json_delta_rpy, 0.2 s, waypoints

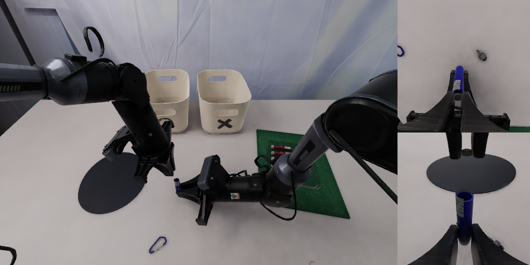R 255 40 51, 21 91 -37, 97 -23 -2, 12. L 265 71 127, -7 -26 -96, 97 -23 -1, 7. Camera -9 1 493, 74 -1 -68, -1 -100 0

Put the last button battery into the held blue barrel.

{"right": {"position": {"x": 0.0, "y": 0.2, "z": 0.1}, "rotation": {"roll": -0.1, "pitch": 0.0, "yaw": 0.0}, "grip": 0.00}, "left": {"position": {"x": -3.2, "y": -11.0, "z": 1.6}, "rotation": {"roll": 0.0, "pitch": 0.7, "yaw": 0.2}, "grip": 0.00}}
